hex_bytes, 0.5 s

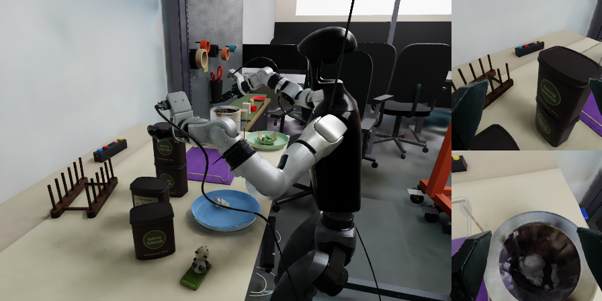R -8 299 1313, -77 50 40, 46 1 89, 75. L -157 248 770, -57 19 80, 81 -2 58, 85. Camera 506, 0 38 92, 100 0 0

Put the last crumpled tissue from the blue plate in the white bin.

9754FB744A527746061B2800800800800800800024
